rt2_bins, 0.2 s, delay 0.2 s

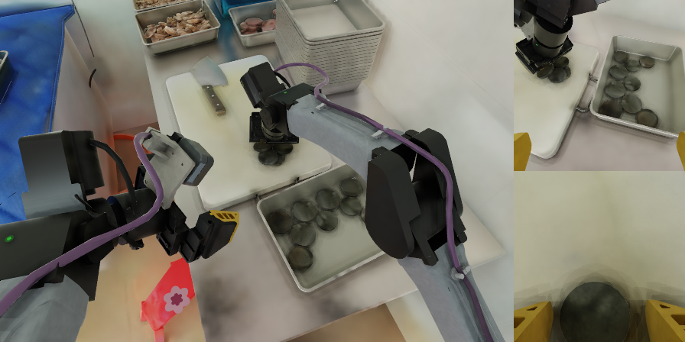R 541 61 35, 57 1 -82, 1 -100 -1, 57. L 254 158 218, 57 -67 -48, -75 -66 2, 93. Camera 27 81 593, 58 3 -81, 3 -100 -1

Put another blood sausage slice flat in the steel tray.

0 127 128 129 126 129 128 150 128 128 128 128 128 128 0
